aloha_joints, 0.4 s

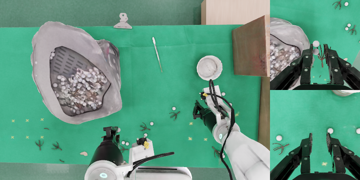R joints -84 82 89 52 -112 -66 126, 501 -86 64, 20 4 -98, 23 -97 0, 29. L joints 49 -63 -71 -79 79 79 -59, 425 222 251, 8 5 -100, -98 -18 -9, 23. Camera 625 126 889, -10 6 -99, 2 -100 -6
[0.855, -1.102, -1.246, -1.381, 1.380, 1.385, -1.036, 0.24, -1.469, 1.437, 1.545, 0.902, -1.949, -1.148, 2.194, 0.29]

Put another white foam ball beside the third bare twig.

[0.855, -1.102, -1.246, -1.381, 1.380, 1.385, -1.036, 0.03, -1.466, 1.397, 1.553, 0.854, -1.918, -1.132, 2.093, 0.30]
